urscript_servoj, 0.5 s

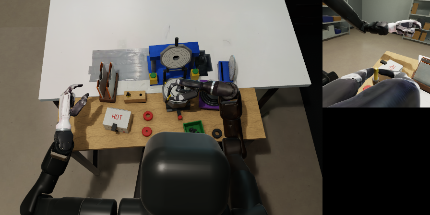R joints -53 -10 0 15 -11 13 72, 439 27 228, -51 83 -23, 83 54 9, 6, tips -19 91 179, -20 120 189, -27 87 128, -44 92 126, -64 97 121. L joints -5 53 -4 -21 -20 12 22, 444 351 240, 70 -71 -13, 67 56 49, 32, tips -2 101 164, -4 156 169, 13 111 115, 30 104 112, 46 110 111. Camera -16 42 1180, 40 1 -92, 5 -100 1
servoj([-0.9225, -0.1745, -0.0040, 0.2645, -0.1833, 0.2266, 1.2583]) # right
rq_move(239) # right
set_thumb([-0.019, 0.091, 0.179]) # right
set_index([-0.020, 0.120, 0.189]) # right
set_middle([-0.027, 0.087, 0.128]) # right
set_ring([-0.044, 0.092, 0.126]) # right
set_little([-0.064, 0.097, 0.121]) # right
servoj([-0.0933, 0.9201, -0.0611, -0.3598, -0.3526, 0.2151, 0.3775]) # left
rq_move(166) # left
set_thumb([-0.002, 0.101, 0.164]) # left
set_index([-0.004, 0.156, 0.169]) # left
set_middle([0.013, 0.111, 0.115]) # left
set_ring([0.030, 0.104, 0.112]) # left
set_little([0.046, 0.110, 0.111]) # left

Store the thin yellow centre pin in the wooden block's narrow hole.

servoj([-0.9248, -0.1407, 0.0593, 0.3286, 0.1018, 0.1039, 1.2594]) # right
rq_move(255) # right
servoj([-0.0148, 0.7331, -0.0041, -0.4651, -0.7120, 0.1642, 0.3083]) # left
rq_move(168) # left
set_index([-0.004, 0.155, 0.169]) # left
